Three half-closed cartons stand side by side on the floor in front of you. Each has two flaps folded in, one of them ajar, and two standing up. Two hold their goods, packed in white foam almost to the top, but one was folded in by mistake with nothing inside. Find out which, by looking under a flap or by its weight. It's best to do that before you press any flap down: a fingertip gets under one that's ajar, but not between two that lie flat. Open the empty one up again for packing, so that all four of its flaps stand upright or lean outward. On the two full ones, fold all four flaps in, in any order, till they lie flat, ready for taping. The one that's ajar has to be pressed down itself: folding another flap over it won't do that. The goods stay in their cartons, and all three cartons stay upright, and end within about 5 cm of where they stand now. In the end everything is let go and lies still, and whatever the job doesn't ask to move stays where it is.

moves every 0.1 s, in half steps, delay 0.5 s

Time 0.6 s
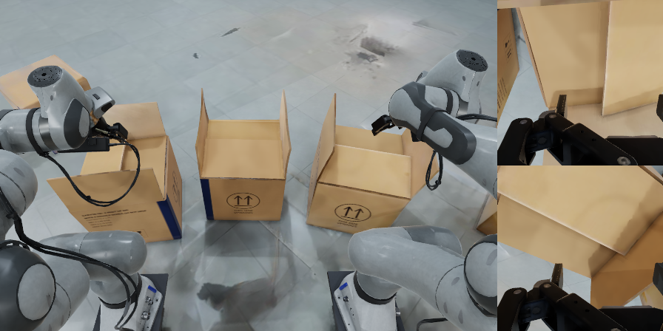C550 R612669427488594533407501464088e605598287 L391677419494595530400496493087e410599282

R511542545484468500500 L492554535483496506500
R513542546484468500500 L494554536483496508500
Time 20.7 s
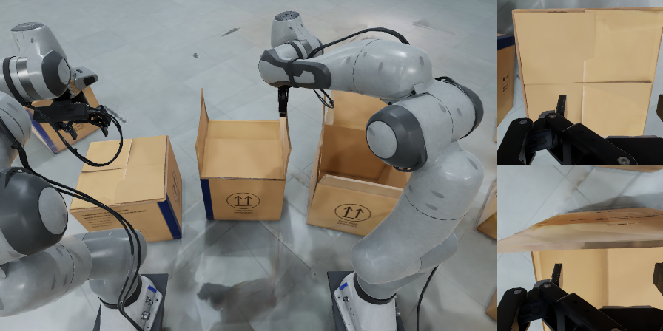C550 R530679465505599509492509401088e582594353 L382665416500600500401500488088e410591299

R451542505496498502500
R451542507
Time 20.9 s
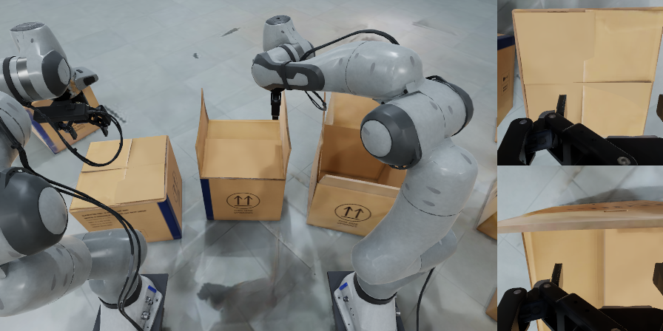C550 R523683464504600507493507400088e579595357 L382665416500600500401500488088e410591299

R453542507498498502500
R457538507498496502500
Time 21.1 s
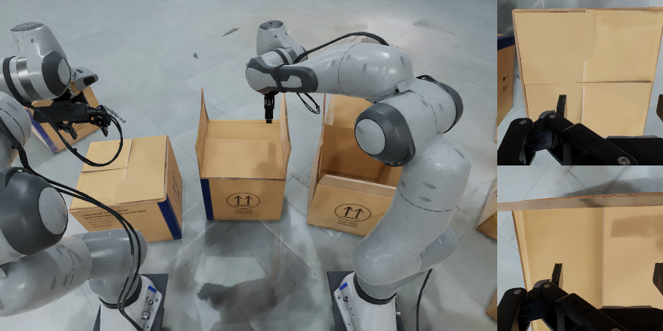C550 R519687465503600505494506400088e578597360 L382665416500600500401500488088e410591299

R465530506
R473524505498500500500
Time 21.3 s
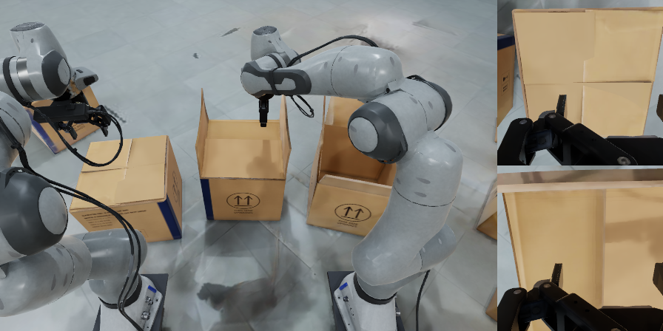C550 R513693465502600503495504400088e575600364 L382665416500600500401500488088e410591299

R486512502
R488510503
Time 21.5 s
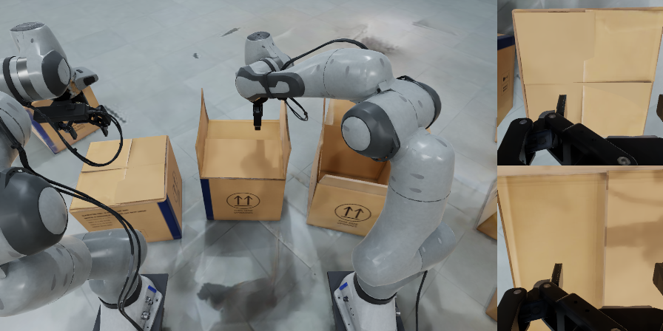C550 R508698465501600503496503400088e573603367 L382665416500600500401500488088e410591299

R490508503498500500500
R486512502
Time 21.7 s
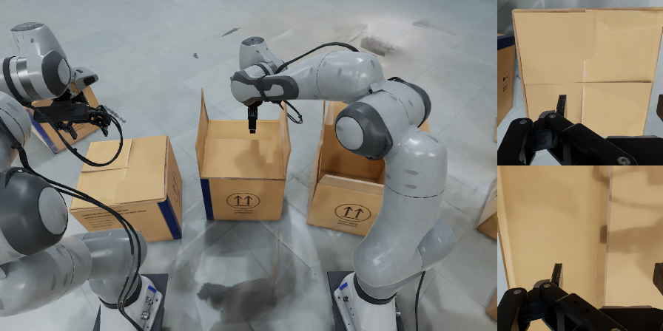C550 R504701466501600502497502400088e571605369 L382665416500600500401500488088e410591299

R488510503
R490508501
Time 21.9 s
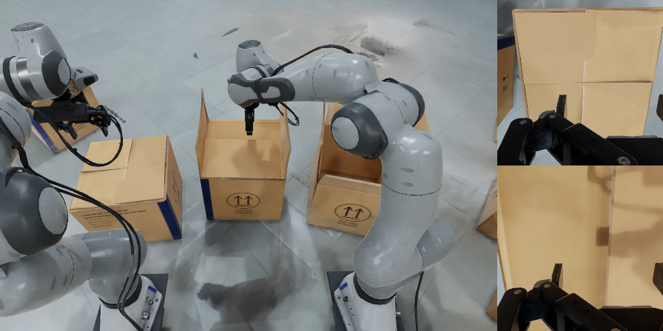C550 R502703466501600501497501400088e570606371 L382665416500600500401500488088e410591299

R490506501500498500500
R490508503
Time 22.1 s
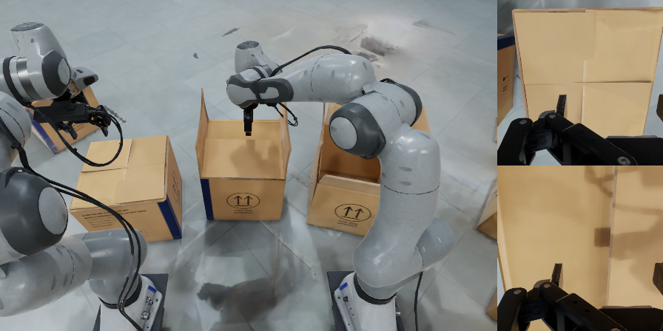C550 R502704466501600501497501400088e570607371 L382665416500600500401500488088e410591299

R492508503
R496504502
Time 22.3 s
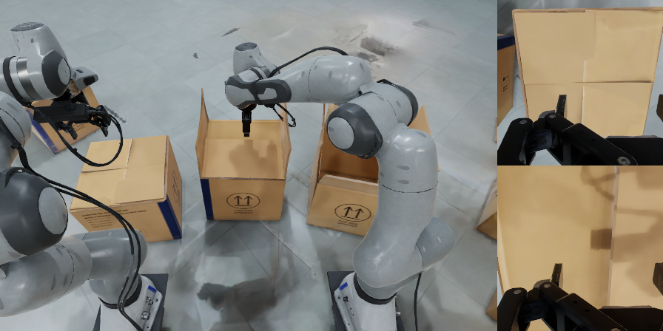C550 R500705467500600500497500400088e569608372 L382665416500600500401500488088e410591299

R500498502
R500496502
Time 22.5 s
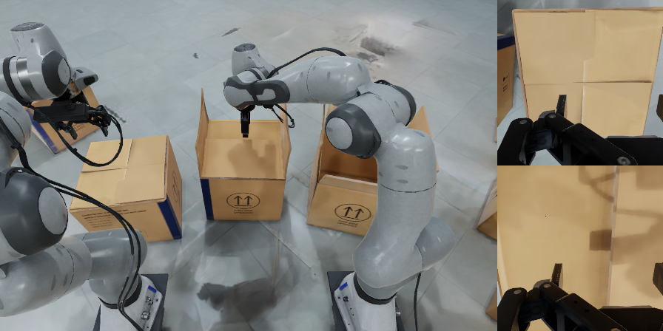C550 R499706466500600500498500400088e568608373 L382665416500600500401500488088e410591299

hold
hold
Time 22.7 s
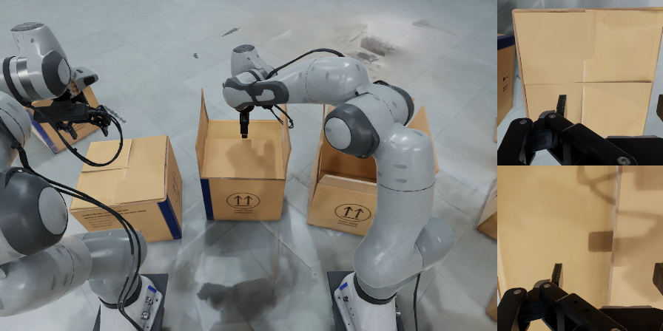C550 R498707466500600500498500400088e568609374 L382665416500600500401500488088e410591299

hold
R501528488492500499500
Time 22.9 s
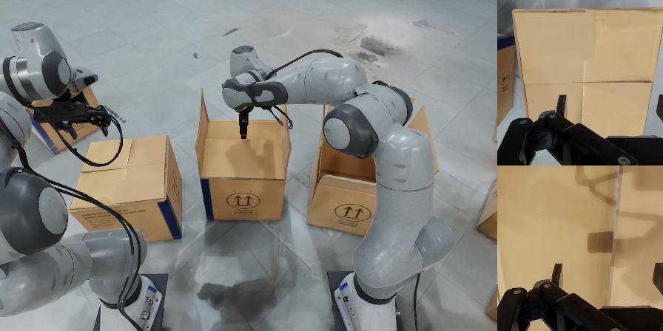C550 R498707467500600500498500400088e568609374 L382665416500600500401500488088e410591299

R500556478486500500500
R498558482488500503500
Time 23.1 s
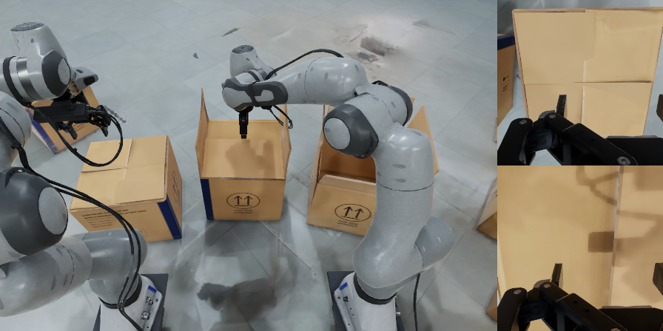C550 R498707467500600500498500400088e568609374 L382665416500600500401500488088e410591299

R499552494502500502500
R498554496514500502500
R501552494514500500500
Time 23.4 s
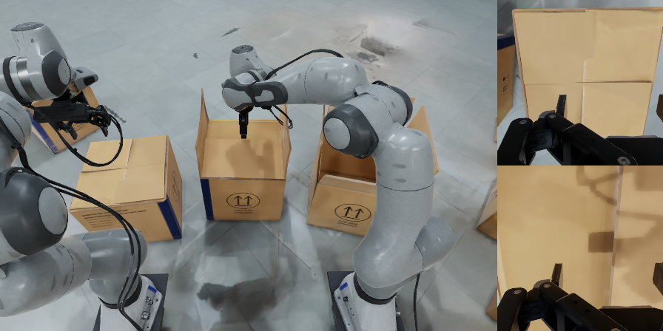C550 R498708466501600498498498400088e568610375 L382665416500600500401500488088e410591299

R502534496
R502514502
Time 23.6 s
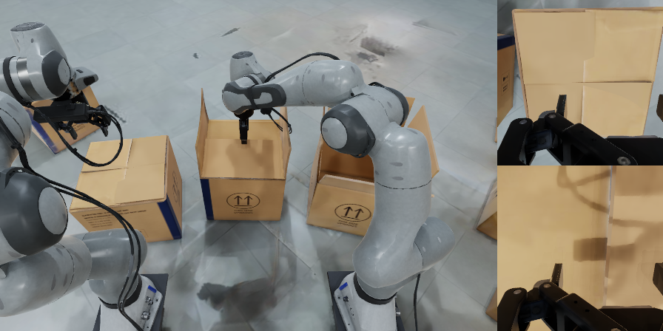C550 R498716464500600493498493400088e567612376 L382665416500600500401500488088e410591299

R502508502
R500506502
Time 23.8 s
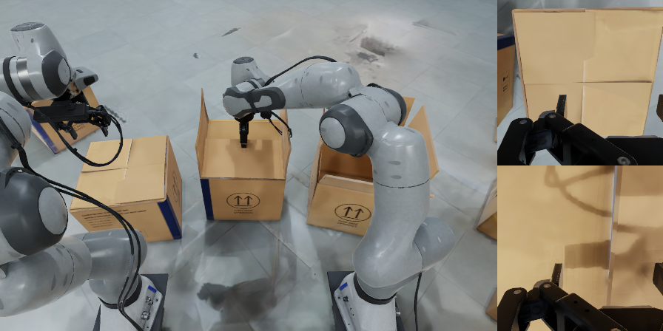C550 R498723463500600498498498400088e567612377 L382665416500600500401500488088e410591299

R526466501
R552426502
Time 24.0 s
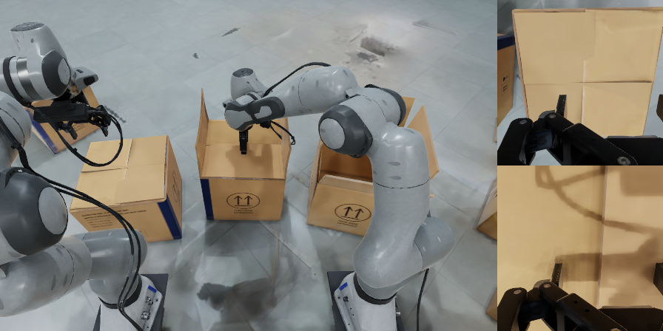C550 R498726463500600500498500400088e566612376 L382665416500600500401500488088e410591299

R573396498
R567400493
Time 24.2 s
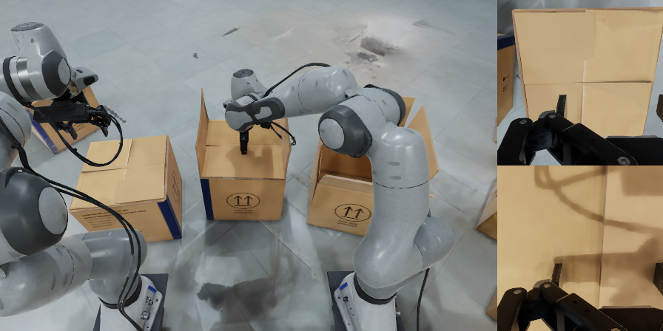C550 R498726463500600500498500400088e566612377 L382665416500600500401500488088e410591299

R559416494
R561414497
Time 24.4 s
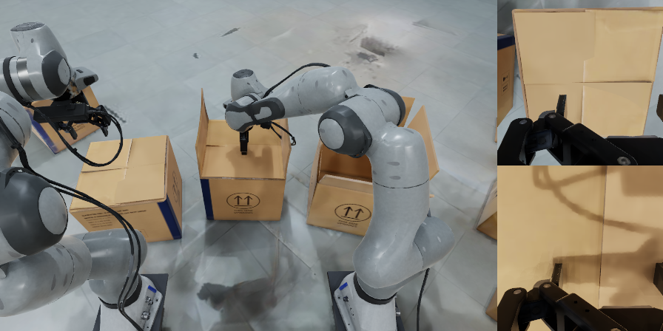C550 R501722464500600500498500400088e568610375 L382665416500600500401500488088e410591299

R563408495
R563408495
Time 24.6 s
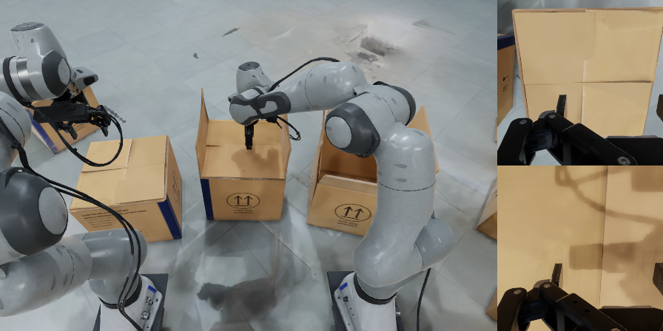C550 R509710464500600501498501400088e573605370 L382665416500600500401500488088e410591299

R561424497
R559434498
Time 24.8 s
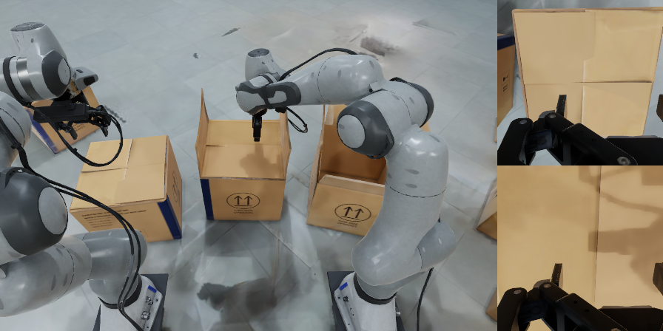C550 R513704464500600500498500400088e575601366 L382665416500600500401500488088e410591299

R561460497
R565478495
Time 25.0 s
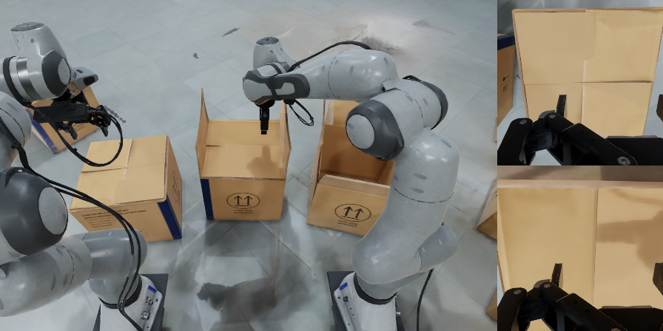C550 R520694464500600501498501400088e578598362 L382665416500600500401500488088e410591299

R565490495
R559512498
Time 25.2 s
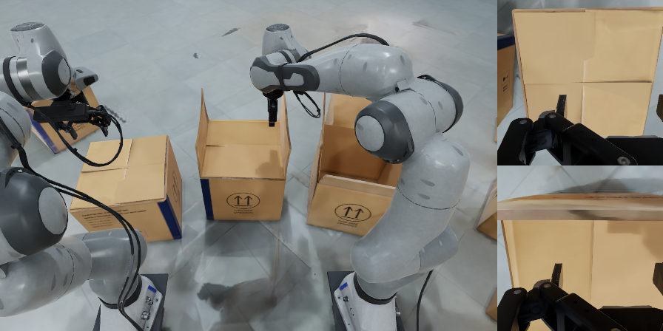C550 R528683464500600500498500400088e582595357 L382665416500600500401500488088e410591299

R555532498
R545542497
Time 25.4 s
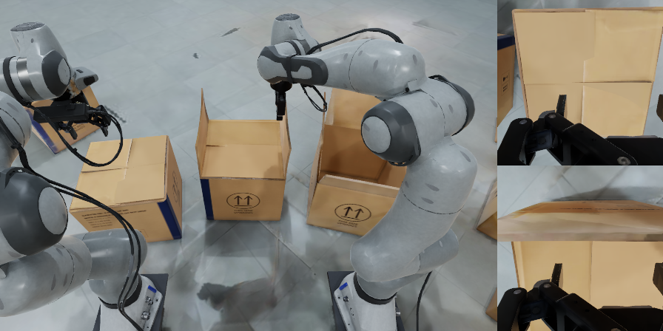C550 R535679463501600500498500400088e583594355 L382665416500600500401500488088e410591299

R512548497
R482554498
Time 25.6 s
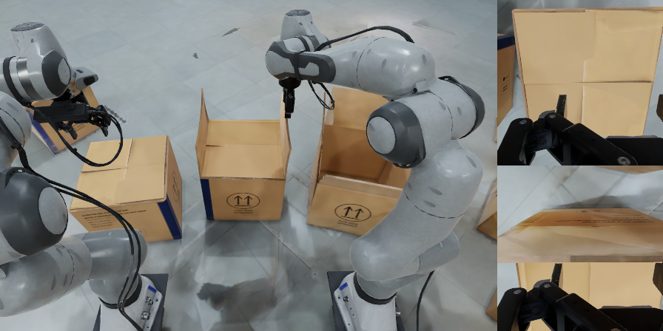C550 R541678463501600500498500400088e585593353 L382665416500600500401500488088e410591299

R472562499
R459540504
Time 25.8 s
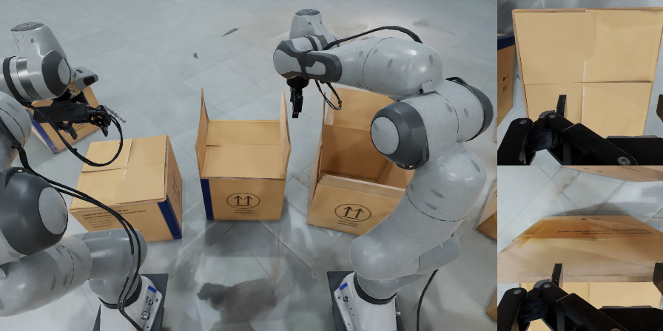C550 R548683463501600500498500400088e586592352 L382665416500600500401500488088e410591299

R441516504
R427508502
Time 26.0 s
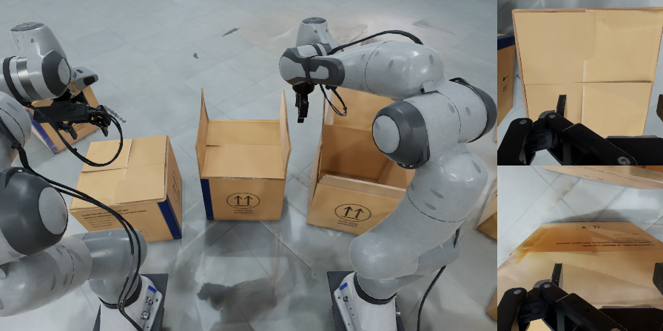C550 R548687463500600500498500400088e586593352 L382665416500600500401500488088e410591299

R435518503
R441524504
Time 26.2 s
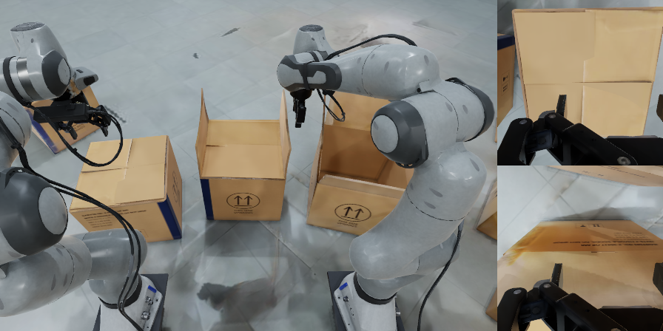C550 R546693463500600500498500400088e586593354 L382665416500600500401500488088e410591299

R437522503
R439532503
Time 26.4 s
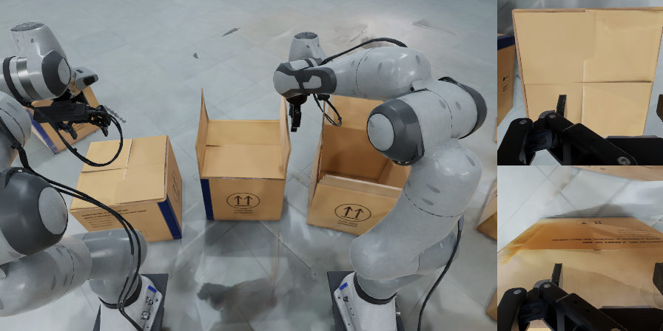C550 R538695463500600500498500400088e583595357 L382665416500600500401500488088e410591299

R445540504
R451546505
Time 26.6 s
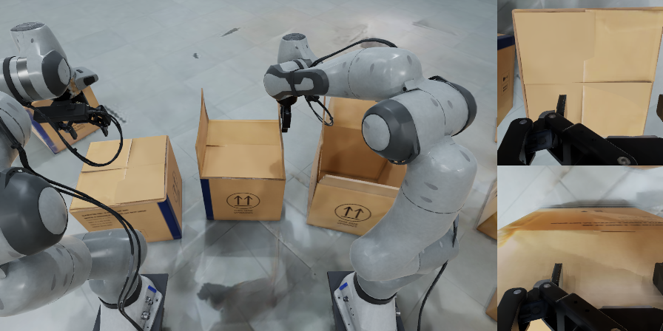C550 R531697463500600500498500400088e582596359 L382665416500600500401500488088e410591299

R455550503
R461554504
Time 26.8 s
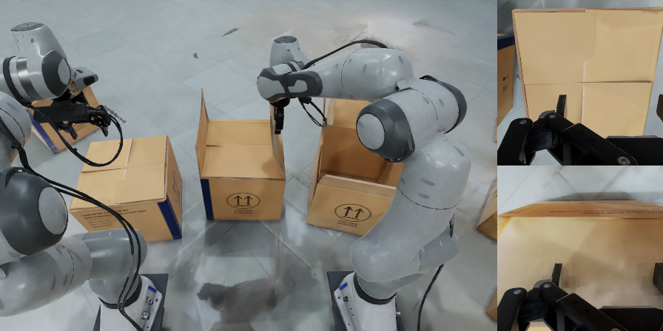C550 R524700463500600500498500400088e579598362 L382665416500600500401500488088e410591299

R463558504
R459556504
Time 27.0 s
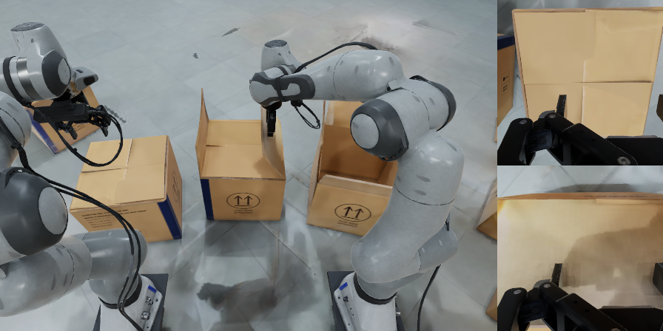C550 R520703463500600500498500400088e578600364 L382665416500600500401500488088e410591299

R453550503
R453546503
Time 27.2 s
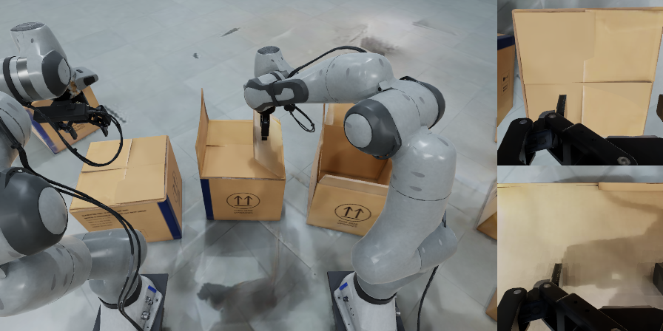C550 R515708463500600500498500400088e576602367 L382665416500600500401500488088e410591299

R475538503
R496530504
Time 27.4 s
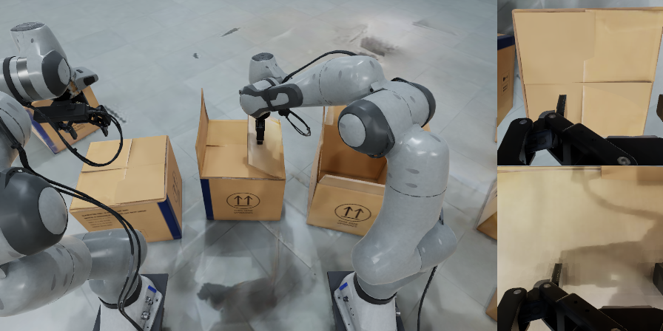C550 R510716463500600500498500400088e573605371 L382665416500600500401500488088e410591299

R504512502
R502504502
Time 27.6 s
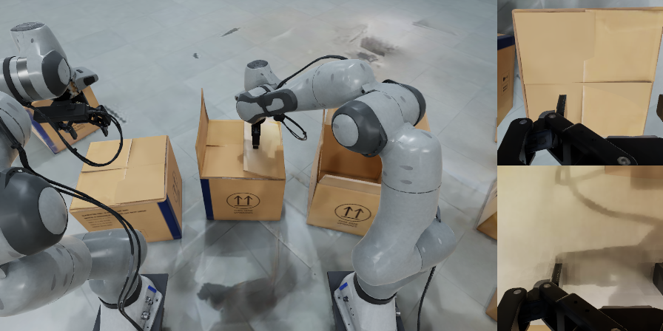C550 R505722463500600500498500400088e570608374 L382665416500600500401500488088e410591299

R473468491499500508500
R444434482500500516500
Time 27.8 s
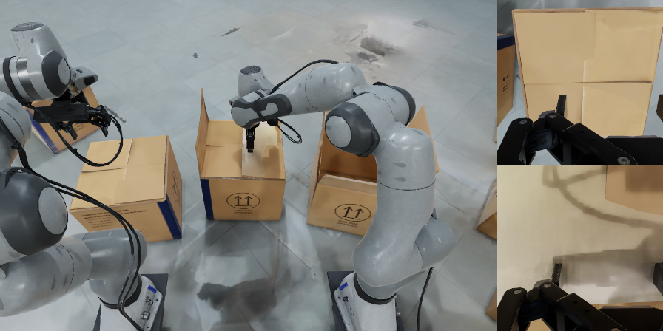C550 R503725463500600500498500400088e569610375 L382665416500600500401500488088e410591299

R431408472500500520500
R439412469500500518500
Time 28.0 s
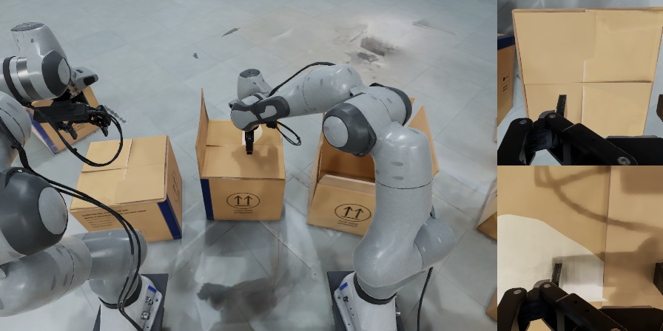C550 R503726463500600500498500400088e569611376 L382665416500600500401500488088e410591299

R439422473498500518500
R436420475500500518500
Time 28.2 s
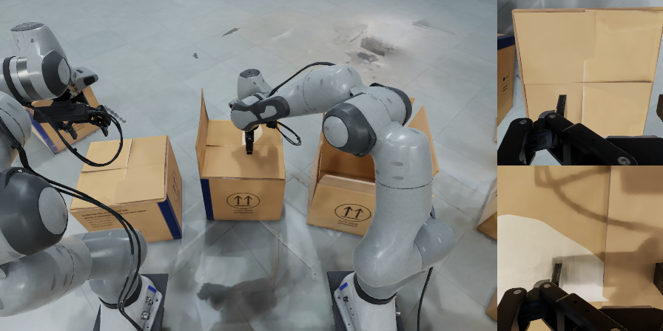C550 R502725463498600500498500400088e569610375 L382665416500600500401500488088e410591299

R434416475500500518500
R436418475500500518500
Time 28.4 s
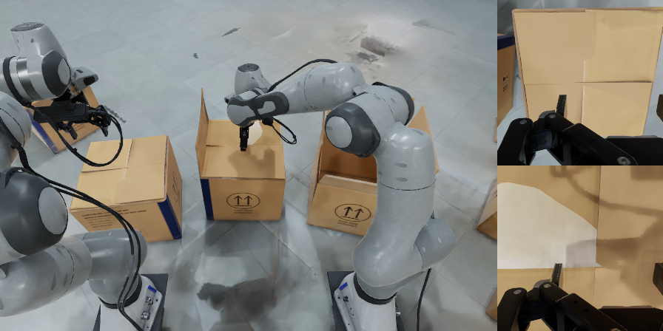C550 R493714460491600500498500400088e570607372 L382665416500600500401500488088e410591299

R438422475498500518500
R440424477498500516500
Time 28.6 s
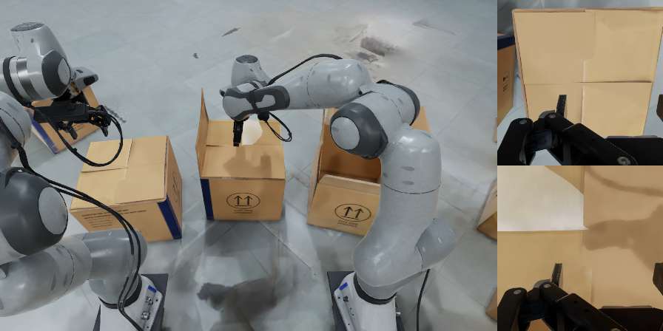C550 R487706458484599500498500400088e570605369 L382665416500600500401500488088e410591299

R440442481498500514500
R439460487499500512500
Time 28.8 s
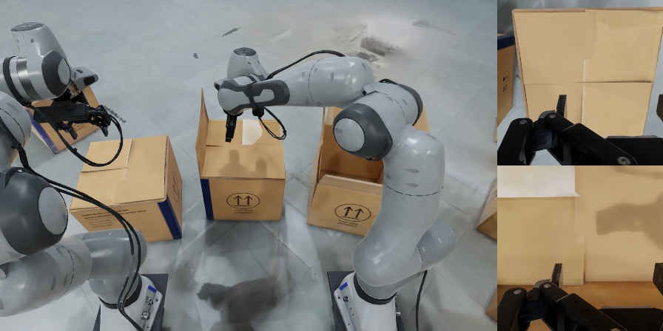C550 R479697455478597501498501400088e570603367 L382665416500600500401500488088e410591299

R445474492499500512500
R438486499501500512500
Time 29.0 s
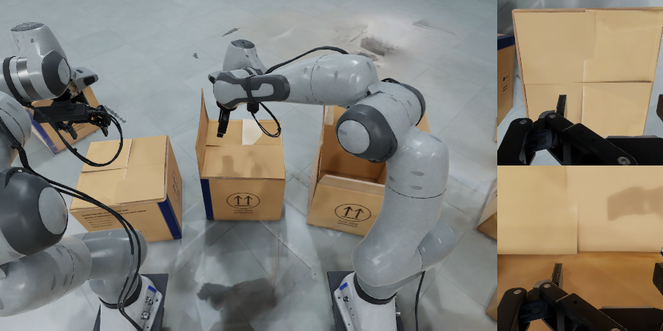C550 R472688453471596501498500400088e571602365 L382665416500600500401500488088e410591299

R432494501501500510500
R430502500501500508500
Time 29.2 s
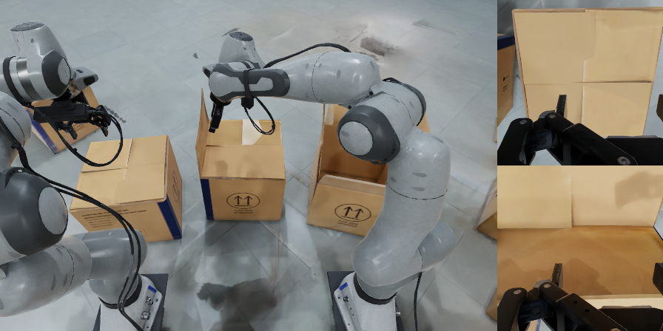C550 R464680450465594501498500400088e570602364 L382665416500600500401500488088e410591299

R443518504501500506500
R455534505
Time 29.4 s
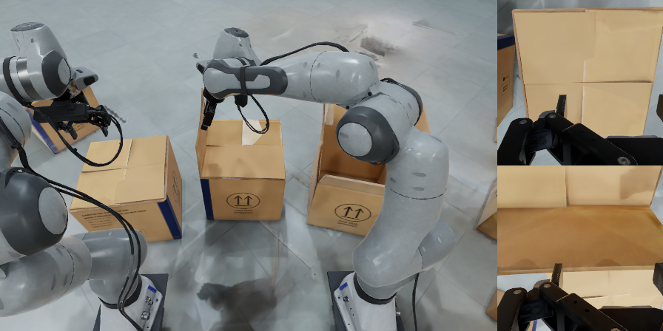C550 R460678450462593500498499400088e569603365 L382665416500600500401500488088e410591299

R477556504
R495564506
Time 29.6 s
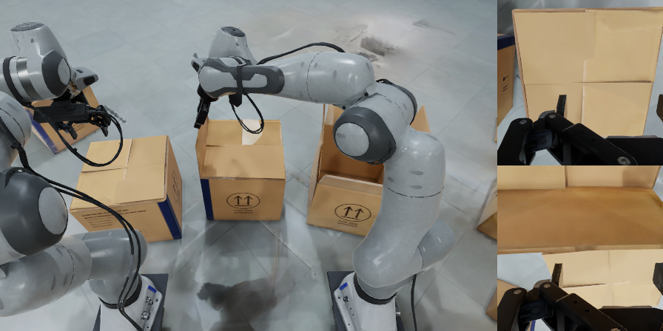C550 R451678449458591500498500400088e566605367 L382665416500600500401500488088e410591299

R535548508501500492500
R557532508500500486500
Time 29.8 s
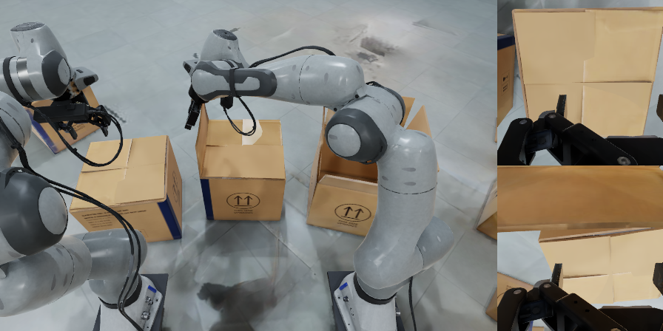C550 R446680449456590501498500400088e563608369 L382665416500600500401500488088e410591299

R560520506500500484500
R560516504500500486500
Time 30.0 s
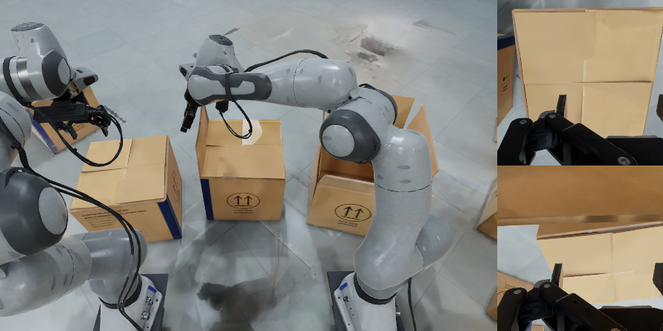C550 R443687450456590500498500400088e562610371 L382665416500600500401500488088e410591299

R566516507500500484500
R569510510500500484500
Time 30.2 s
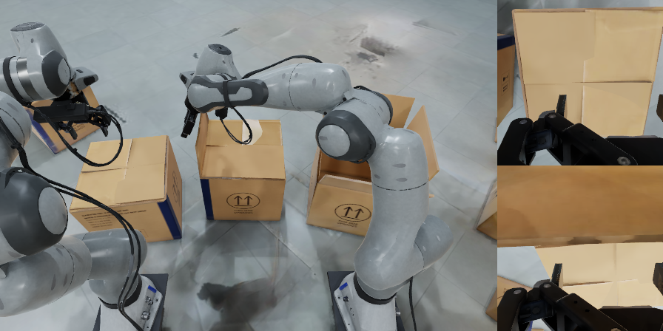C550 R446691450458591501498500400088e562611372 L382665416500600500401500488088e410591299

R565518513500500482500
R561528513500500480500
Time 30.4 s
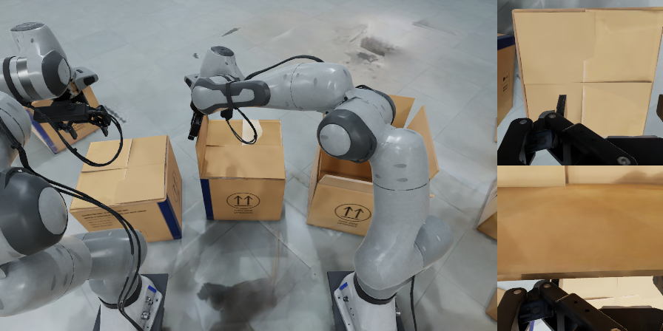C550 R452693451463593500498499400088e563610371 L382665416500600500401500488088e410591299

R559532516500500480500
R550536518502500484500
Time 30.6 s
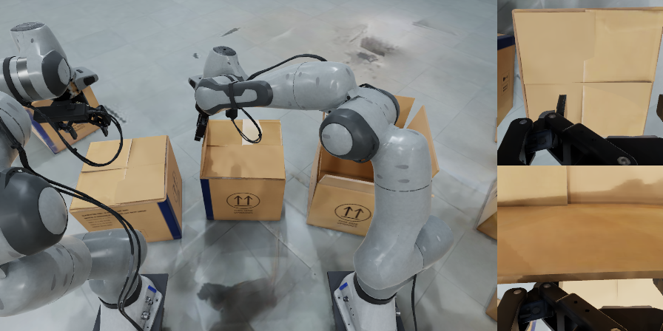C550 R461695452470595500498499400088e565608370 L382665416500600500401500488088e410591299

R548544517502500486500
R544548517500500486500
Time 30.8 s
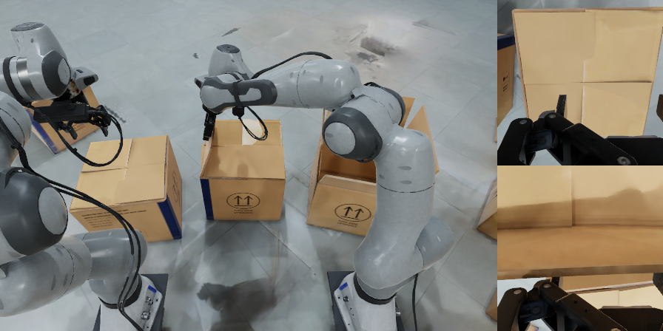C550 R466697453475597500498499400088e565608370 L382665416500600500401500488088e410591299

R538550518499500488500
R534554520501500488500
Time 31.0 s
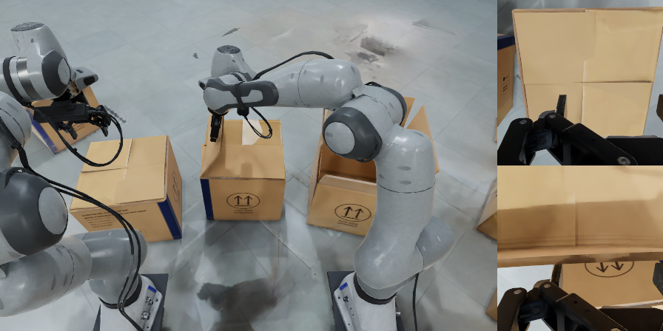C550 R472700455482598499498499400088e565608371 L382665416500600500401500488088e410591299

R532554520501500490500
R536550520501500492500
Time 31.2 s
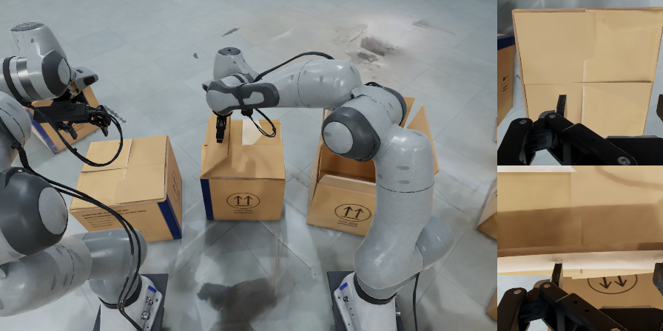C550 R479706457489599500498499400088e565609372 L382665416500600500401500488088e410591299

R542546523501500492500
R542542523501500494500
